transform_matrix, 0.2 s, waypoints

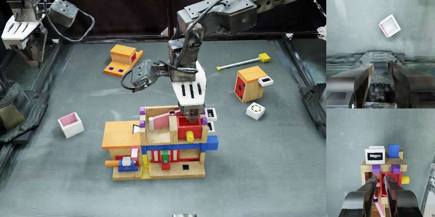R -122 -37 138, 0 -2 -100, -100 -3 0, 11. L -5 318 211, 0 0 -100, -100 0 0, 20. Camera -562 8 586, 72 3 -70, 1 -100 -3
right matrix: 0.027 -1.000 0.000 -0.122 -0.999 -0.027 -0.023 -0.037 0.023 0.000 -1.000 0.138; gripper: 0.011
left matrix: -0.002 -1.000 0.000 -0.005 -1.000 0.002 0.001 0.318 -0.001 0.001 -1.000 0.211; gripper: 0.020

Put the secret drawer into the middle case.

right matrix: 0.027 -1.000 -0.003 -0.124 -0.999 -0.027 -0.021 -0.034 0.021 0.003 -1.000 0.154; gripper: 0.010
left matrix: 0.060 -0.998 -0.003 -0.005 -0.998 -0.060 0.032 0.314 -0.032 0.001 -0.999 0.198
